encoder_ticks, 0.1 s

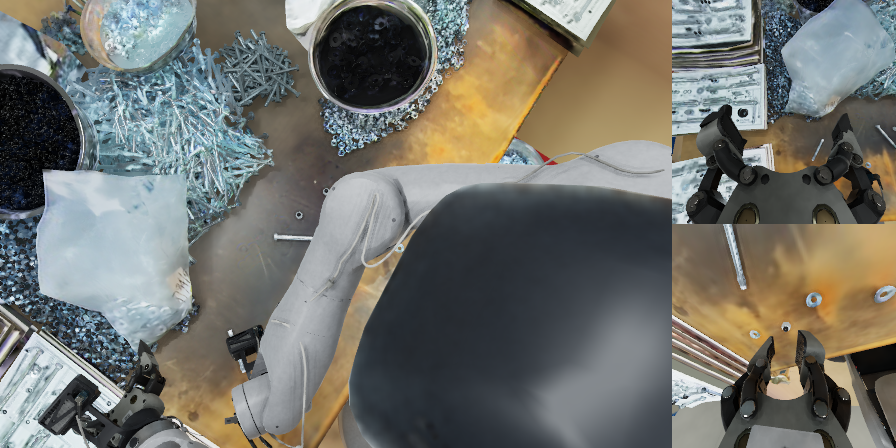R joints -13 -109 -30 -67 136 39 -50, 246 170 41, 5 7 -100, -57 -81 -9, 30. L joints 88 -84 -94 -126 78 -7 -64, 462 255 256, 81 -9 -58, -12 -99 -1, 121. Camera 202 30 1071, 11 -18 -98, -86 -51 0
1897,803,1709,1289,3590,2497,1479,30,3051,1089,976,615,2940,1974,1320,121

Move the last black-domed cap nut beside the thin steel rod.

1872,795,1691,1326,3559,2498,1512,30,3051,1089,976,615,2940,1974,1320,121
